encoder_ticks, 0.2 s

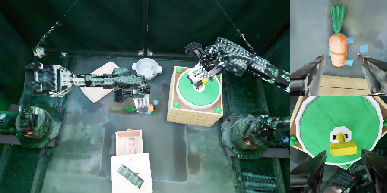R joints -34 -14 14 -1 91 24, 149 -237 248, 1 -4 -100, 56 -83 4, 62. L joints 15 30 -10 0 69 -177, 117 -2 74, 1 1 -100, 99 17 1, 59. Camera -232 -27 927, 41 2 -91, 5 -100 1
1666,1883,2212,2041,3079,2322,62,2216,2391,1938,2051,2830,35,59

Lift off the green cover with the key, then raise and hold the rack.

1655,1883,2199,2061,3084,2309,63,2216,2391,1938,2051,2830,35,60
